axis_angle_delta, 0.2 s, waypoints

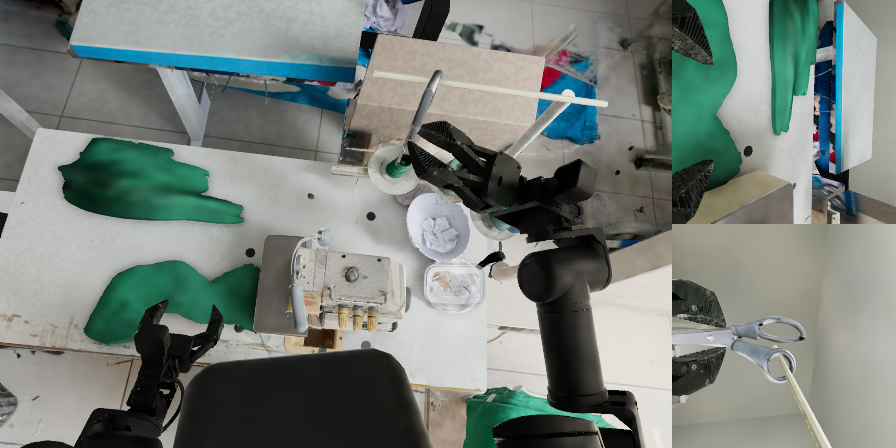R 426 -175 542, 38 87 31, 92 -40 0, 24. L 274 219 118, 81 -13 -58, -14 -99 2, 95. Camera 142 -8 1080, 29 -9 -95, -5 -100 8

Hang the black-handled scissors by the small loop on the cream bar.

right position: 0.1 -0.2 0.0; rotation: -0.44 -0.49 -0.76 0.2; gripper: 0.0
